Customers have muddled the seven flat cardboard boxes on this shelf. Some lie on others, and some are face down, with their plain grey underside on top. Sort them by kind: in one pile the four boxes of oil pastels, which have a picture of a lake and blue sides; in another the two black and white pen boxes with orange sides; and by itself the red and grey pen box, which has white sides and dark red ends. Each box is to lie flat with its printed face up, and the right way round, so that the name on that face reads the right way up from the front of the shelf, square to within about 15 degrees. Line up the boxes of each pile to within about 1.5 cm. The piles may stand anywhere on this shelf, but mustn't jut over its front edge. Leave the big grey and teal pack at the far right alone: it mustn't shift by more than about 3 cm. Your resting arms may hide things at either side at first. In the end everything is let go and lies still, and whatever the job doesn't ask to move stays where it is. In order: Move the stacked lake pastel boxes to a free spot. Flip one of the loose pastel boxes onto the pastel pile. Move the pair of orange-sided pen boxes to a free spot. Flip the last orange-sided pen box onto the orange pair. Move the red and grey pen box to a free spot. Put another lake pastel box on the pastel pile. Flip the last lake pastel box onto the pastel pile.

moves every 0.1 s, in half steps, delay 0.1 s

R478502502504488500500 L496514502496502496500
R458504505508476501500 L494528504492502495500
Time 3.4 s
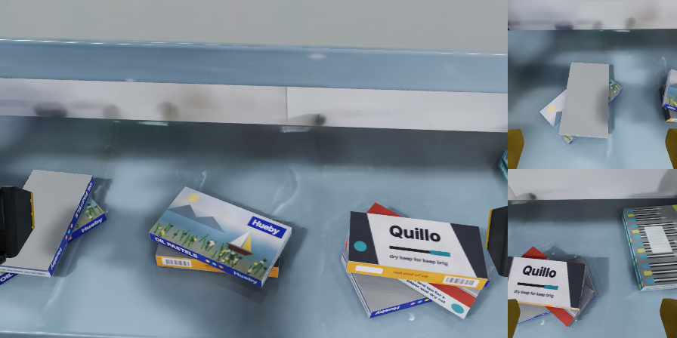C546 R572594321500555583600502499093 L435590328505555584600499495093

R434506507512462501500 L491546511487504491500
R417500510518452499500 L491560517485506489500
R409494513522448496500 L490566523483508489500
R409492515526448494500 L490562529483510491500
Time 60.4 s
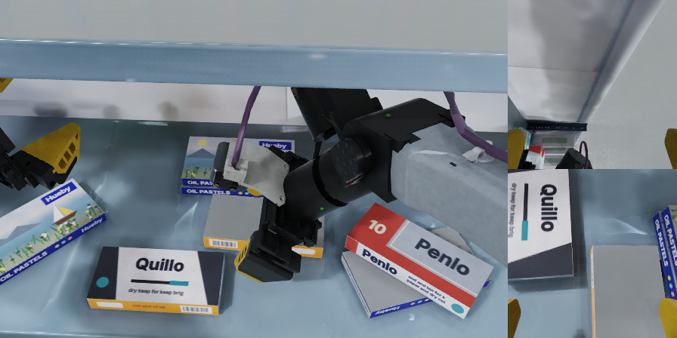C546 R501623347437576516511488599092 L448580356555488582478402500092

R572514528493498485500
R553520516491498487500
R543522507491496487500
R540520505491494487500
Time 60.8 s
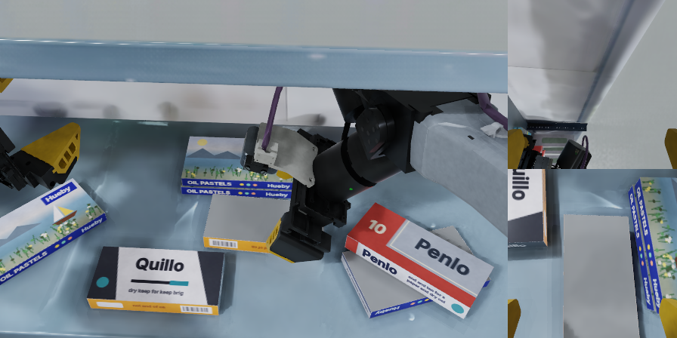C546 R510622352440578518512486598092 L448580356555488582478402500092

R543518513491496487500
R541518511491498489500
R534520503491498489500
R530522500491498491500
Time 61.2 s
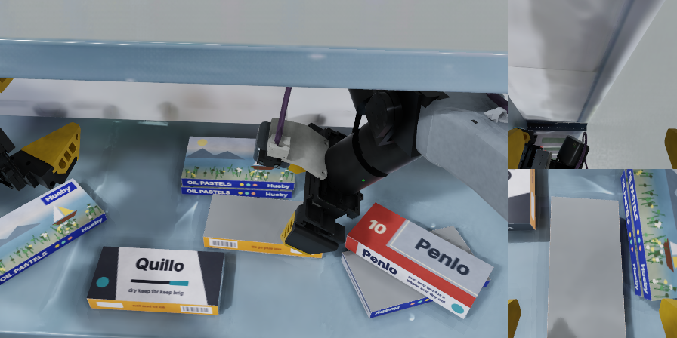C546 R514623356443580518511485598092 L448580356555488582478402500092

R528522502491500491500
R528522502489500491500
R522524498487500491500
R518528497487500491500
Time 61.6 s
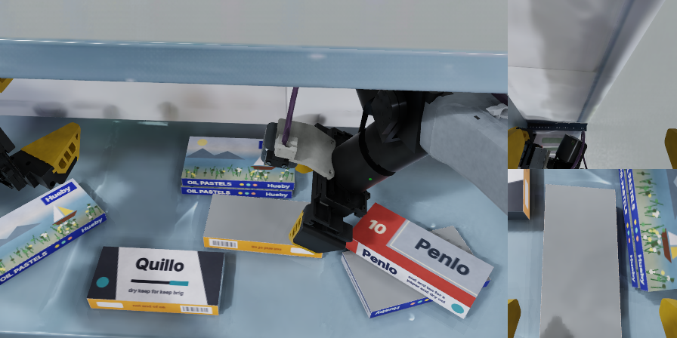C546 R517624357444581518510486598092 L448580356555488582478402500092

R515530493485500491500
R515528493487500491500
R515524491487500493500
R515520491489500493500
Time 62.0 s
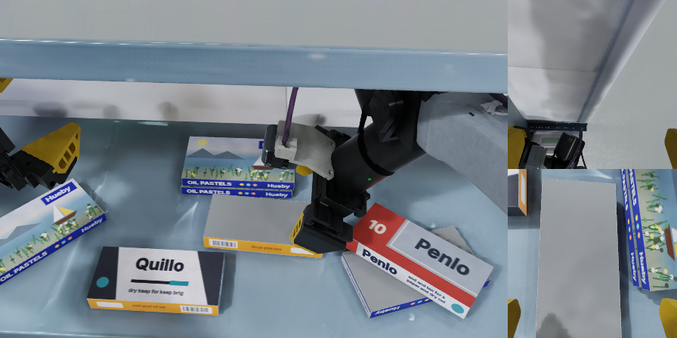C546 R517625357444581516510487599092 L448580356555488582478402500092

R515520491489500493500
R515520491489500493500
R515520491489500493500
R513516493490500495500
R510510493494500496500
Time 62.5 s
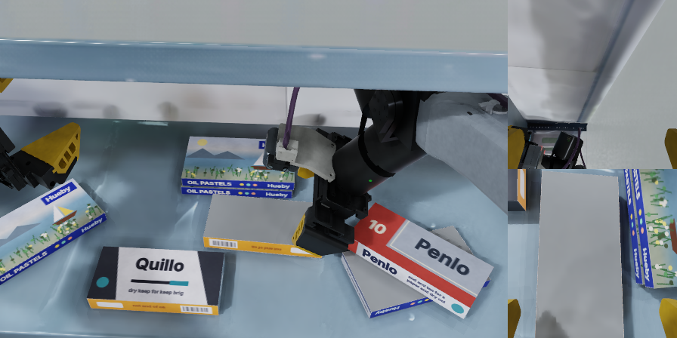C546 R518627357446583514510489599092 L448580356555488582478402500092

R506502498
hold
hold
hold
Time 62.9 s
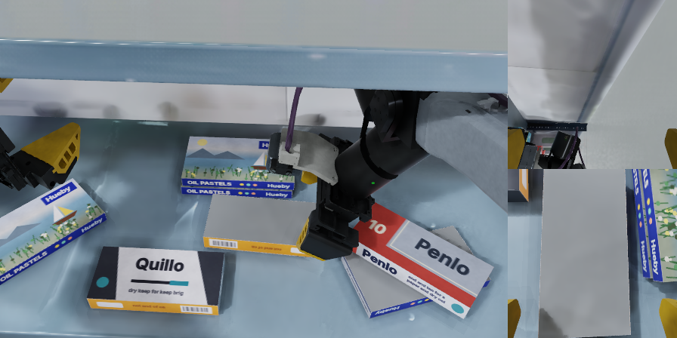C546 R519628356447584512509491599092 L448580356555488582478402500092

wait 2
R500500500
R502504498498502500500
R502516498494500498500
R502526498492500497500
R502528498490500497500
R502530496490500497500
R502528496490500499500
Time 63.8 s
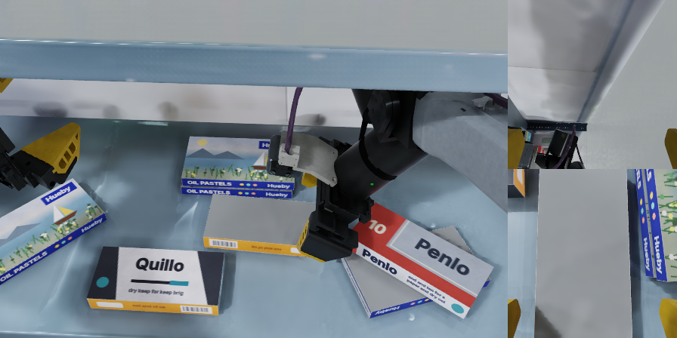C546 R519630356447584510510494599092 L448580356555488582478402500092

R502528494490500499500
R502526494490500499500
R499528492490500499500
R499528492490500499500
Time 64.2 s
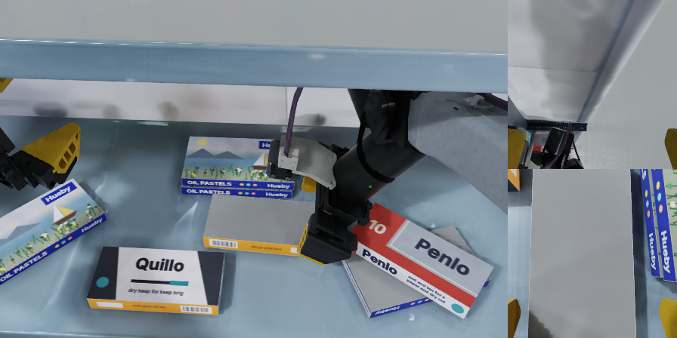C546 R519633357448585508510496599092 L448580356555488582478402500092

R499530492490500497500
R499526492492500499500
R499520492492500499500
R499516492494500498500
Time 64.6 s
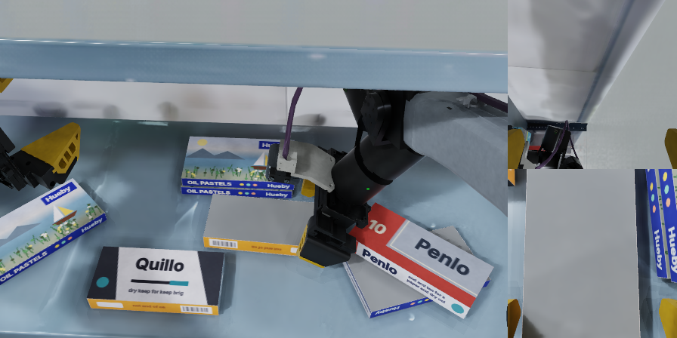C546 R519635357449586506510499600092 L448580356555488582478402500092

R499516492494500498500
R499514492
R499514492
R499514492
R499512492
R499510492
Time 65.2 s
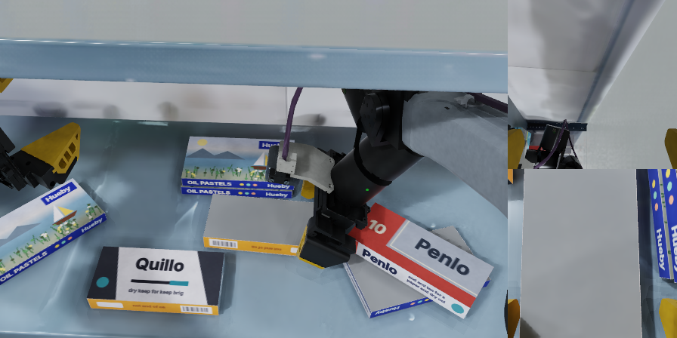C546 R519635357449586505510499600092 L448580356555488582478402500092

R499508492
R500506494
R500504496
hold
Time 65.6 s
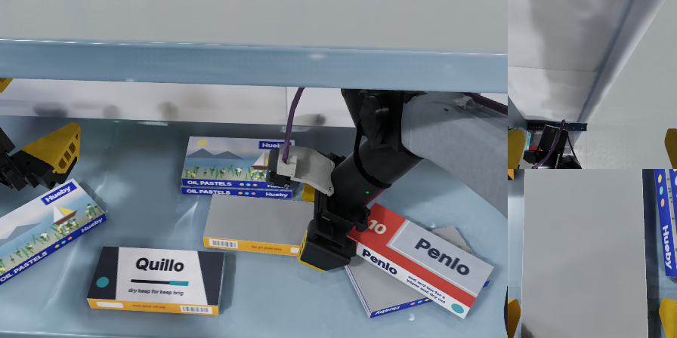C546 R520636356449586505510501600092 L448580356555488582478402500092

hold
hold
hold
R500498500500500500460
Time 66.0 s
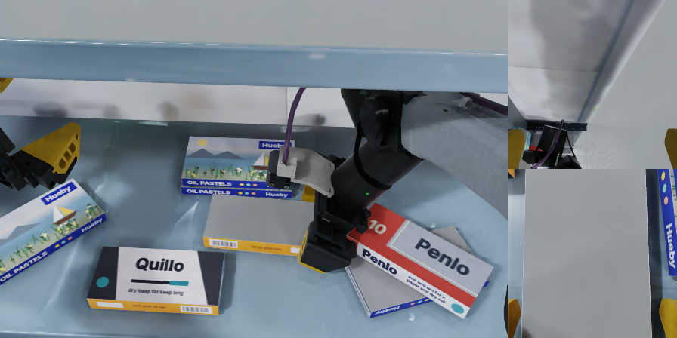C546 R520637356449586504510501600092 L448580356555488582478402500092

R500498500500500500460
R500498500500500500460
R500498502500500500460
R500498502500500500460
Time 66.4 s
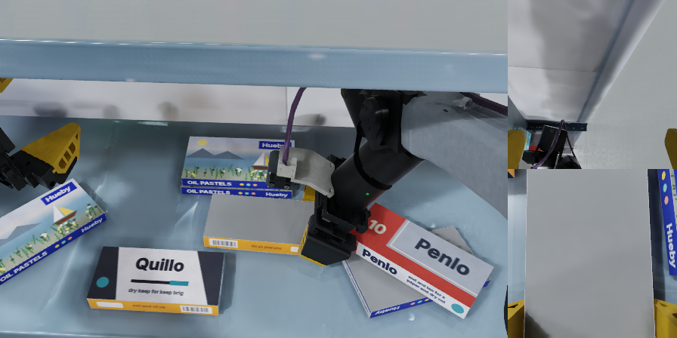C546 R520637356449586504510501600072 L448580356555488582478402500092

R500498500500500500460
R500486500
R500474500
R498460498500500504490
R494448500503500508490
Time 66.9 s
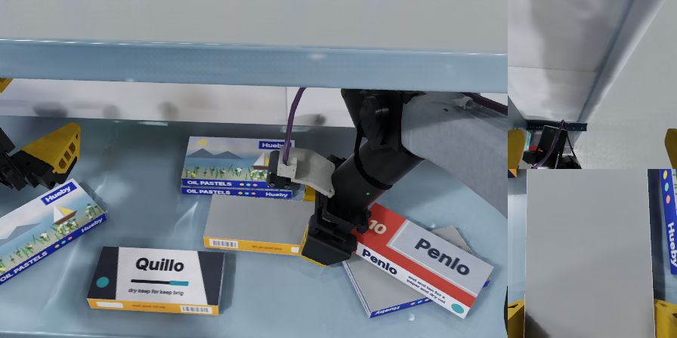C546 R520636355450586503510502599072 L448580356555488582478402500092

R482436495504502524490
R469426488505504538490
R461416483506504552490
R458406477507506560490
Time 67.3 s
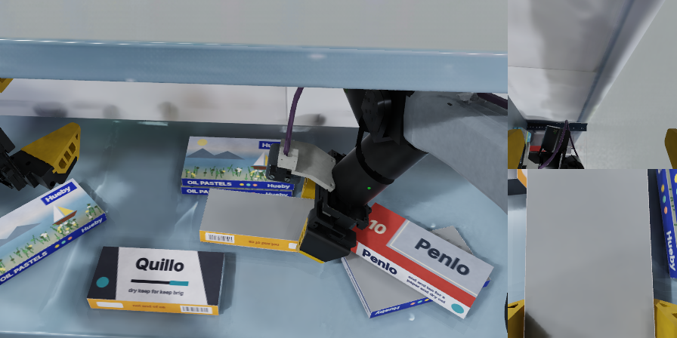C546 R518633354445583501511506599072 L448580356555488582478402500092

R454404475509506565490
R450404482509506567490
R449404486511506567490
R451400490513506569490
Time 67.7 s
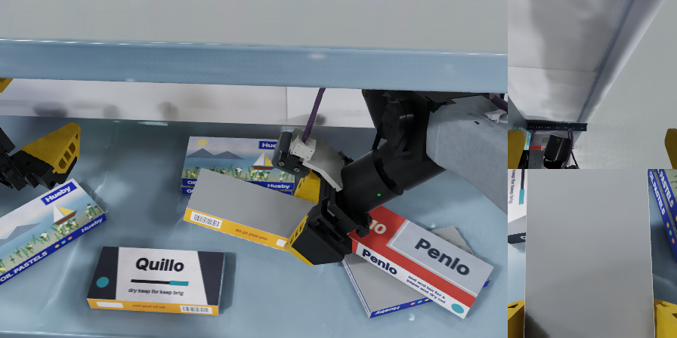C546 R513626348427568502515513598072 L448580356555488582478402500092

R455398489513506569490
R457392491515508569490
R461390493517508567490
R463388495519508565490
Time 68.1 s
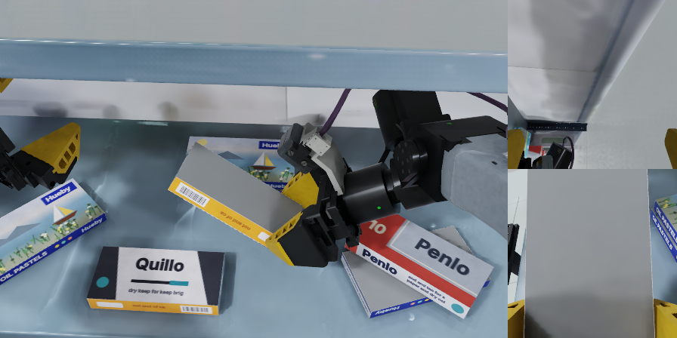C546 R507621345412548507519520596072 L448580356555488582478402500092

R468390498521506559490 L518502495498508500500
R472392500522504554490 L535506489494514498500
R476394500524504548490 L559514479490526497500
R477398494527502542490 L580520472486536497500
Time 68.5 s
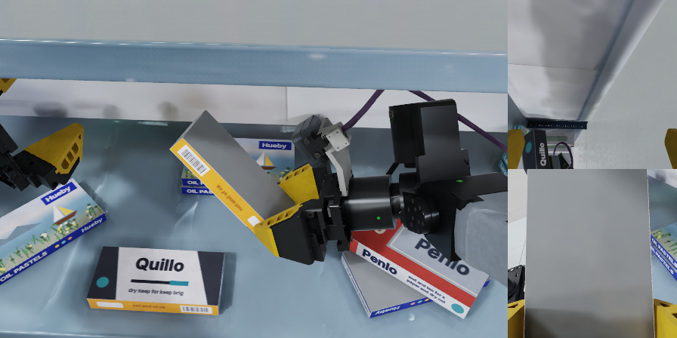C546 R504615345405528516524527593072 L451580356558488581478402501092

R481406493529500532490 L562518475488528497500
R485406491530500530490 L564522473484528495500
R489410491530502530490 L570524473482530495500
R491422489530502524490 L560524475482526495500
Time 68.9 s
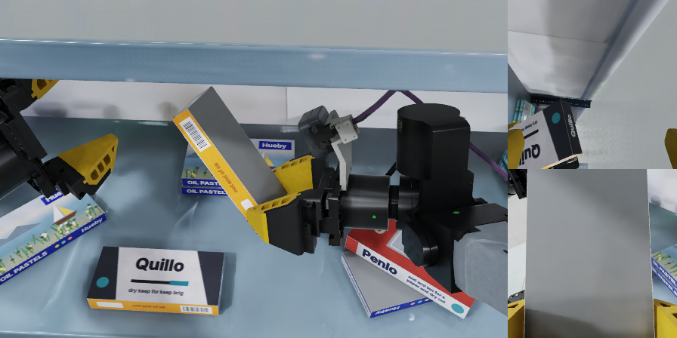C546 R502610345403515521524530592072 L461581353569490571479403508092

R493420490532504522490 L562526473480528498500
R496418494534508521490 L560526473480528498500
R500422494534508519490 L560522473482528497500
R502426496534510519490 L552518478484524497500
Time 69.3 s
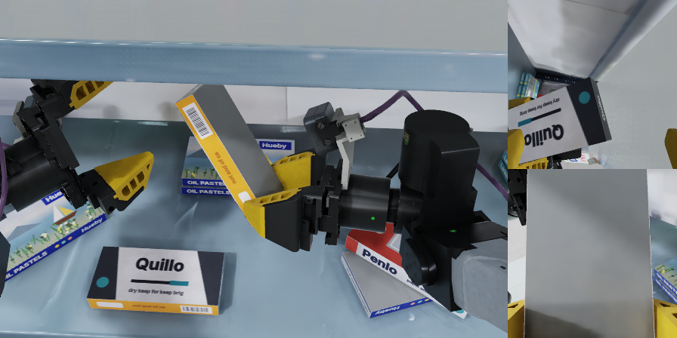C546 R501607345403508523524531592072 L471584350579494561480404517092

R504426498533512517490 L545518482484520499500
R506428498533512517490 L541518485484518499500
R506428496533512515490 L533516489484516499500
R508430497535512513490 L525510492486512499500
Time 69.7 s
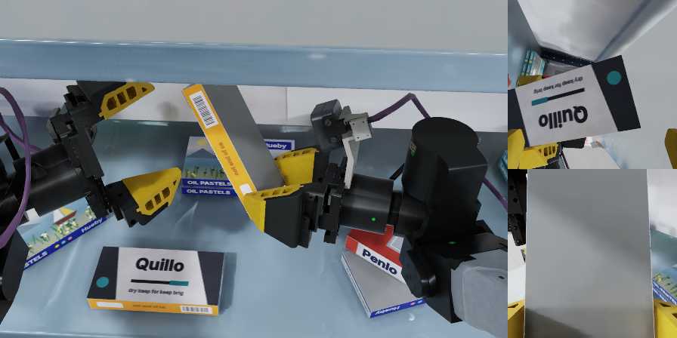C546 R501605346404503527527531591072 L478586347585496552481405523092

R510430497537512513490 L523508492488512499500
R510430499537512513490 L523504492490510499500
R510434497535512511490 L519500492492510501500
R514434499537512511490 L514498495492506501500
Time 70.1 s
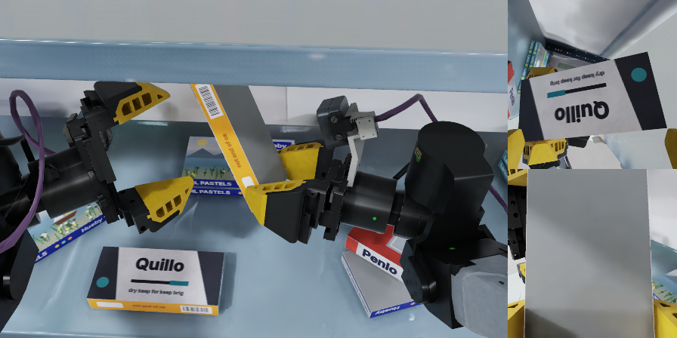C546 R502603347405499531529529591072 L481587347588498548482406528092

R516434501537514511490 L508498497494504500500
R516436499535512509490 L506494500
R512438497533510509490 L504494498
R512442495531508508490 L504494500
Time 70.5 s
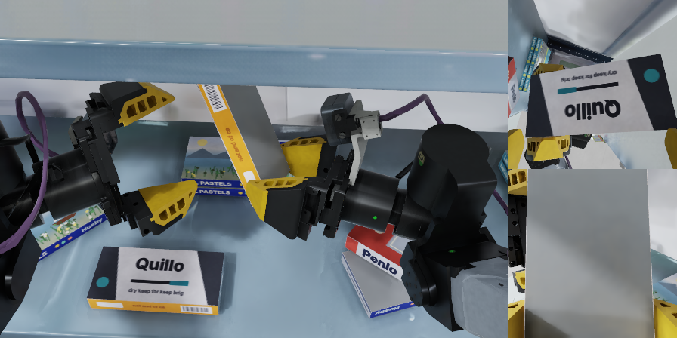C546 R502601348406496533531526591072 L482588346588499547483406530092

R512444493531508508490 L504494500
R510446493529508508490 L504494500
R510446493529508508490 L504496498
R510450493527506506490
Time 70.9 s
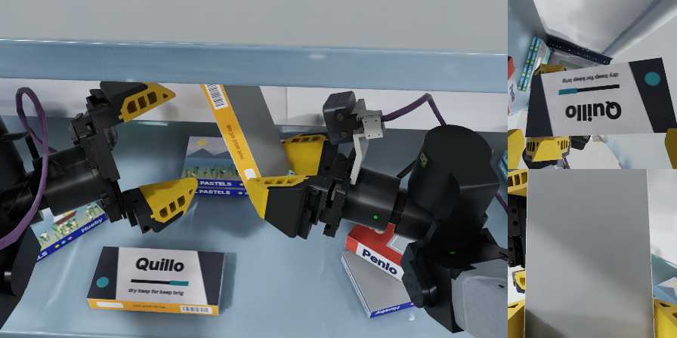C546 R502600348406494534532523592072 L482587347588499547483406530092

R508460495520504504490
R504476498514502503490
R502488502508502501490
R500496502
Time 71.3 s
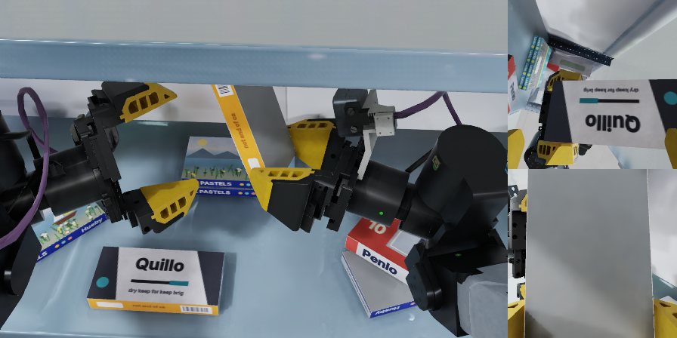C546 R503594347407489535534515593072 L482587346588500547483407531092

hold
hold
R500504502
hold
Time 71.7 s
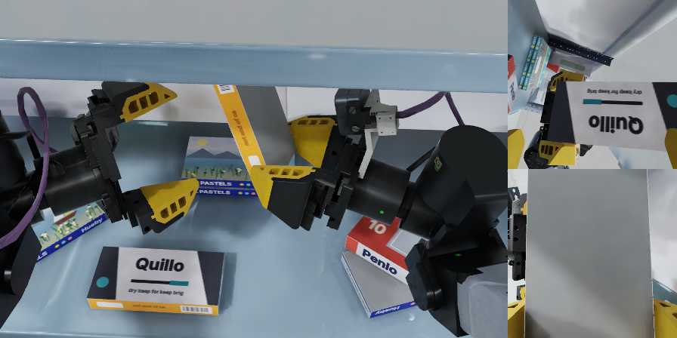C546 R503594348407488536534514593072 L482587346588500547483407531092

R498504502
R500504502
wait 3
R500504500510498493490 L504498498498506500500
R502506500523498488490 L510498495496510502500
R504506500535498483490 L513500493492516503500
R502508496542496479490 L515508493488518505500
R502506494546494478490 L517514493484520505500
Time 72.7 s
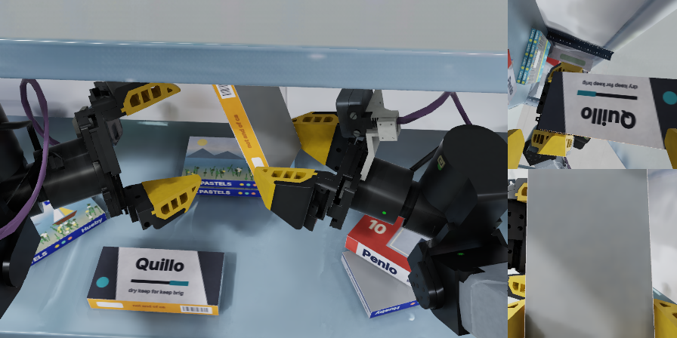C546 R505594349408489536536503593072 L483585346591500543485406532092

R501504492548492478490 L519516490483522507500
R501504492550490478490 L521516488483524507500
R499500490552490478490 L521518486483524507500
R499496490554490478490 L519520486483524507500
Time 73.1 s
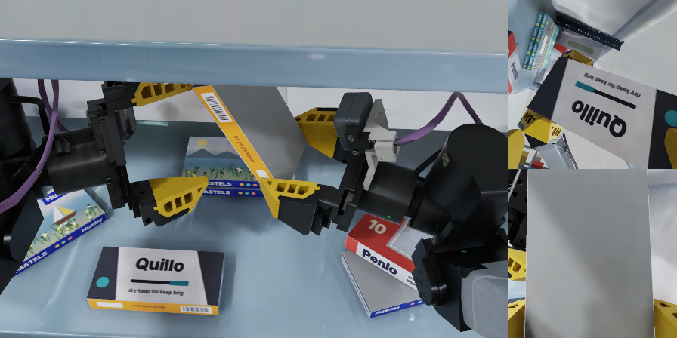C546 R506595349406491534535480592072 L486584345594504533491408538092

R499494490557490480490 L519520486483524507500
R499494492557490480490 L517520487483522507500
R499492492557490480490 L515520487485520507500
R501490492557490482490 L513520487485518507500
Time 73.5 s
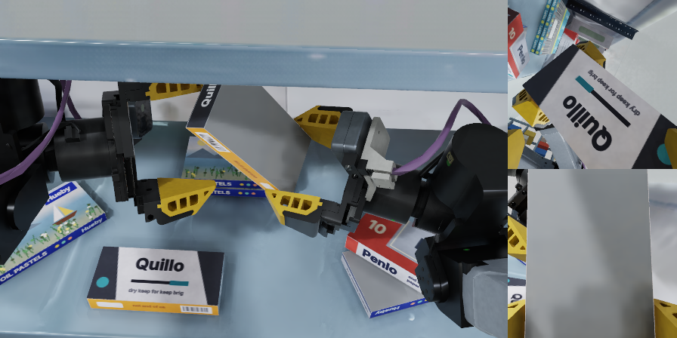C546 R507596349405493530530455584072 L489583344597509522498410544092

R501488492557490482490 L511520487485518507500
R502490494557490482490 L511520487486516505500
R502490494555490482490 L509522487486514505500
R500492494551490484490 L509522487486512503500
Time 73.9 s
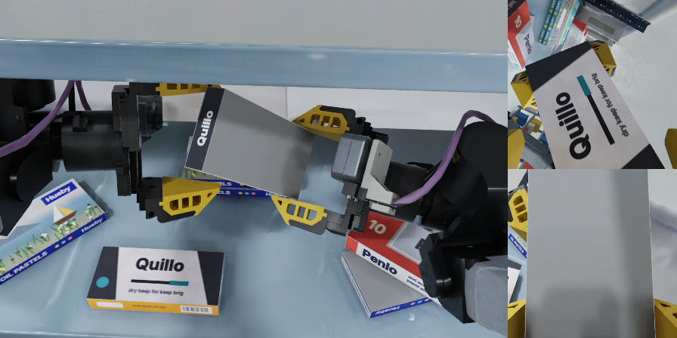C546 R509595349404494527524433570072 L491583343598513515504412547092

R500492496545490486490 L507518489486512503500
R498494496537490489490 L507516491488512503500
R500492496529492492490 L505514492488512503500
R498492496520492494490 L505516492490510503500
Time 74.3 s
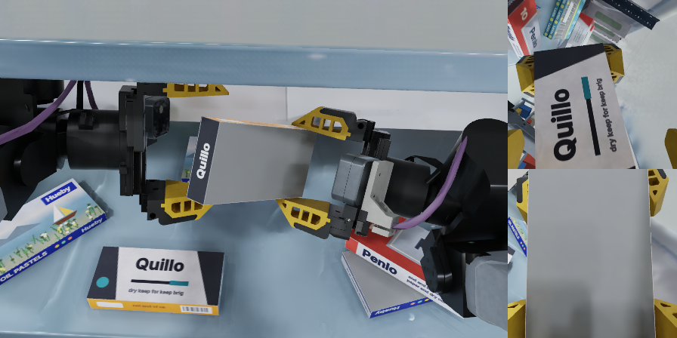C546 R509594349403495523518419556072 L492584342598515511508414550092

R498492498512494495490 L505516490490510501500
R496492498506494498490 L505516490490510501500
R496492500504494498490 L503514492490510501500
R498494500 L504512494490508501500
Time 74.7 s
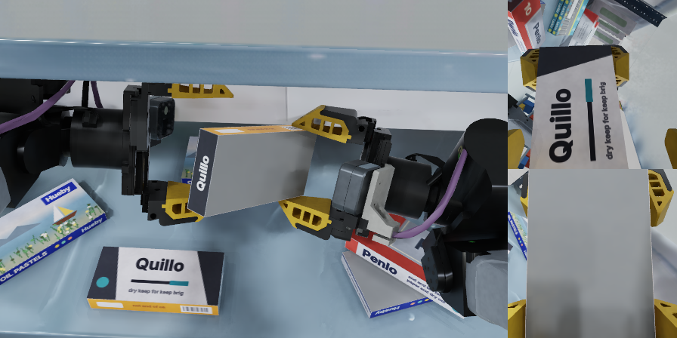C546 R509594349403494522516415550072 L493584342598516508510414551092

R498496500 L504512494490508501500
L503514492490508501500
R498504502 L504512494490508499500
R500504502 L502512494492506499500
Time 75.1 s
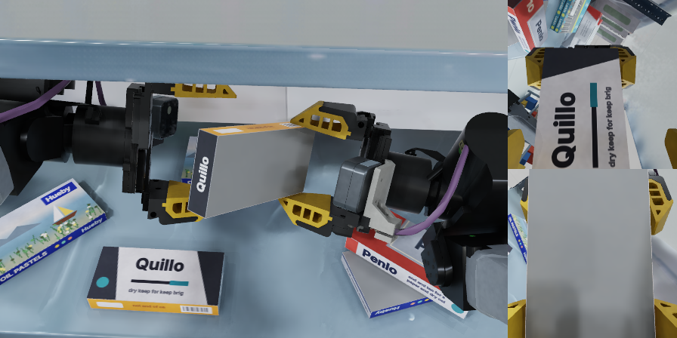C546 R509592348402495520515414548072 L494585342598517505512416552092

L502506494
L502502496
hold
hold
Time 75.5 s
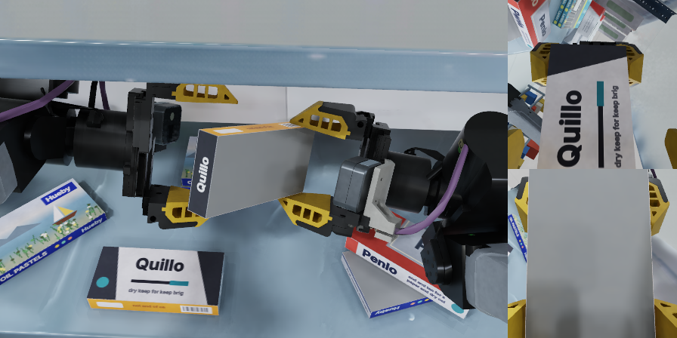C546 R509593348402495520514414549072 L494585341599517502513417554092

hold
hold
hold
hold
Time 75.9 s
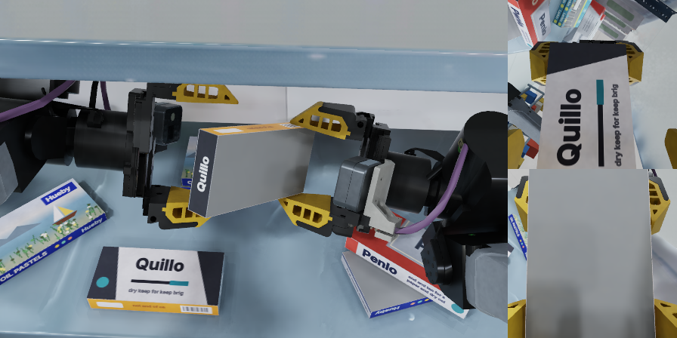C546 R509593349402495520514414549072 L494585341599517502513417554092

L502504498
L502506496502500502500
L509504489502504502500
L515502485504508502500
L513502485502506500500
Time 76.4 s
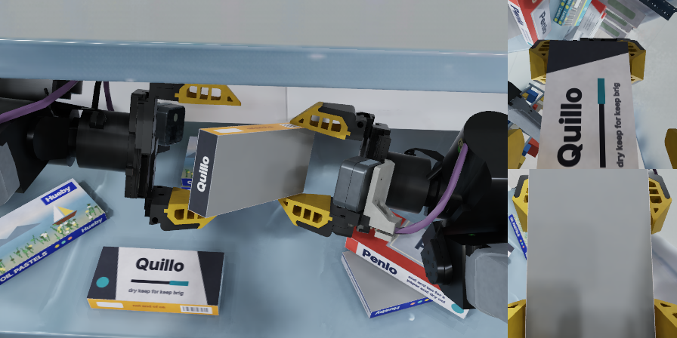C546 R509593349402495520514414549072 L495585340599517500514417553092

L511500487502504500500
L511498491502504500500
L513496489502506500500
L509496491
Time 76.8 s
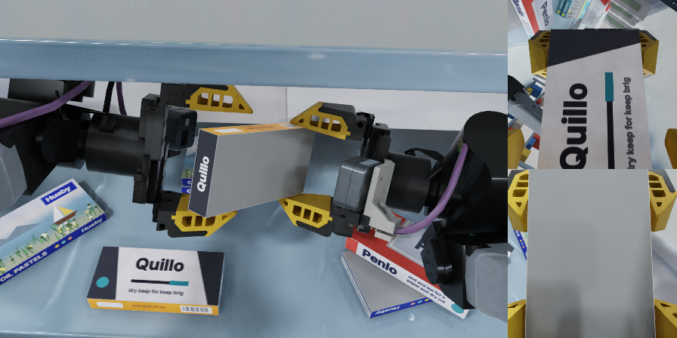C546 R509593349402495520514414549072 L497586338599517496516416552092

L508494493504502500500
L510494493504504500500
L510494493
L506492496
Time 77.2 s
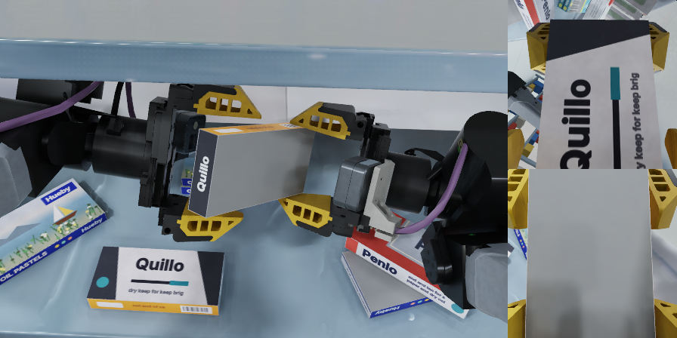C546 R509593349402495520514414549072 L499586336598517493518416552092

L502492500
L500494502
L500492502
L500494502
L500492502
L500494502
L500494504
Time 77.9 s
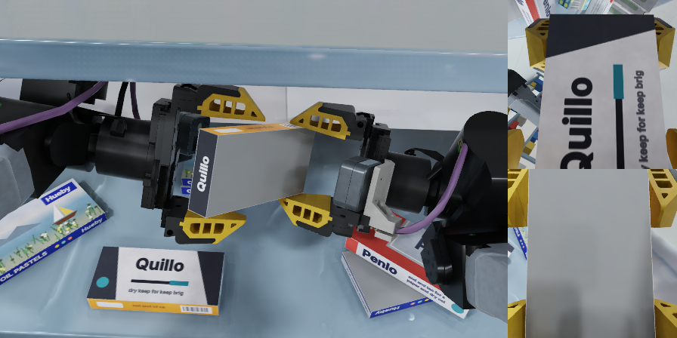C546 R509593349402495520514414550072 L500586335598517492518416552092

L500494502
L500494502
hold
hold
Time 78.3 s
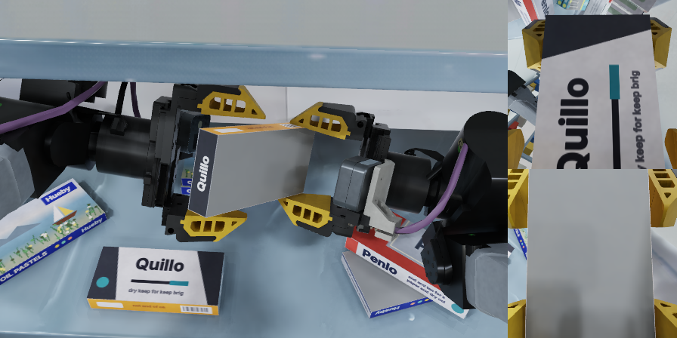C546 R509593349402495520514414550072 L500585336598516492518416551092

hold
L498498500502500500460
L498498500502500500460
L500498498502500500460
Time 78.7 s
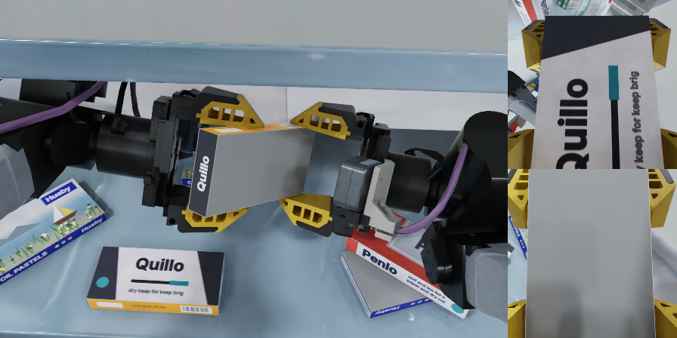C546 R509593349402495519514414550072 L500585336598517493518416551073

L498498498502500500460
L498498498502500500460
L498498500502500500460
R500498502500502500522 L500498498
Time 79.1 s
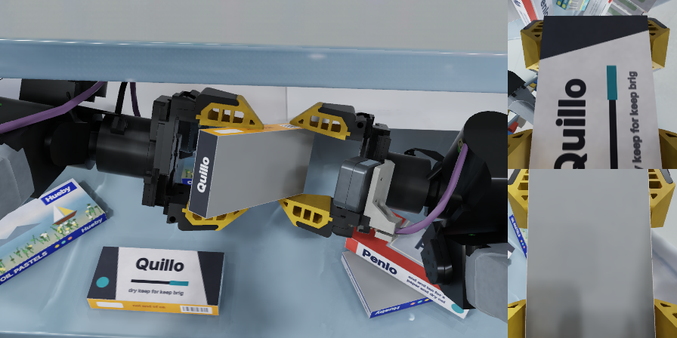C546 R509593348402495519514414550072 L500585336598516493518416551071

R500498502500502500522
R500500500500502500519
hold
hold
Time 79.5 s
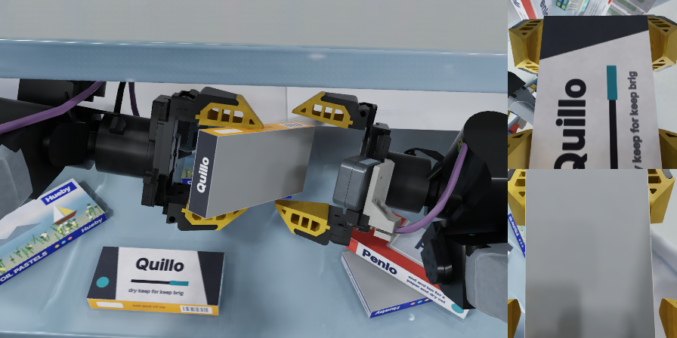C546 R509593349402495520515414550092 L500585336598517493518415550071

hold
R505498492 L492502507
R511496487504504500500 L487504511
R519494481506506500500 L477510520
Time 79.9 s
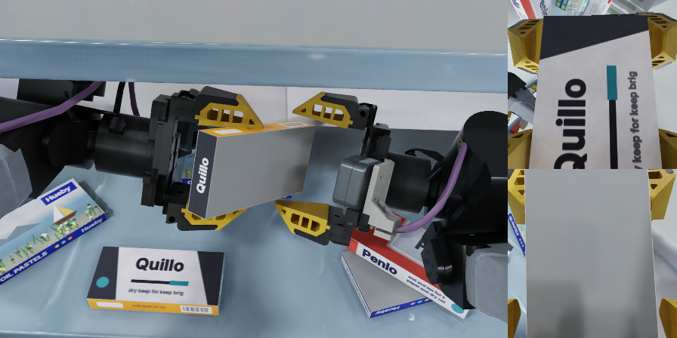C546 R509593349402495521515415550092 L500584336598517493518414549071

R522496476506508500500 L470522528492500499490
R522504476504506500500 L460548527496502496490
R522510478502506500500 L457564517502504494490
R521516480498504498500 L460566495517506491490
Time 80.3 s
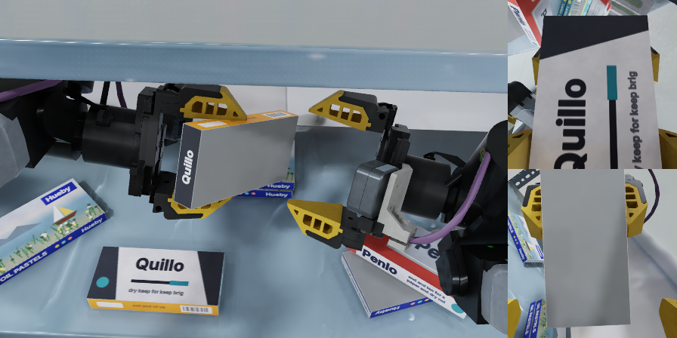C546 R513590346403494525518413545092 L495587340598519496518413545071

R520518478 L466558477531508488490
R520520478492498497500 L471548466541508487490
R520528476488496495500 L475552462541510489490
R518530477481496493500 L475550466540510493490
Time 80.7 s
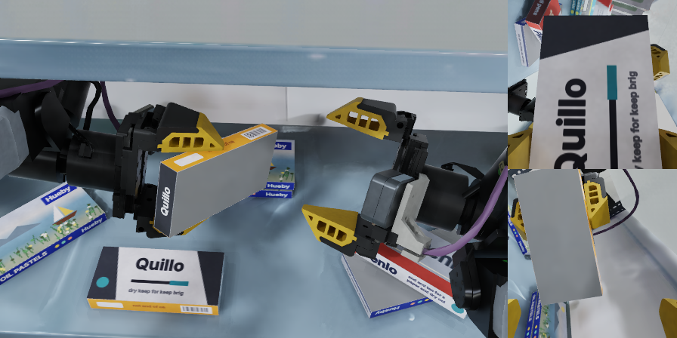C546 R517591345405494530519413545092 L490595339598519497519405525071

R518532477479496492500 L476544470540510495490
R515536481477498490500 L476546476536510497490
R515534485475498490500 L478548476536510501490
R513526489477498490500 L478546478534512503490
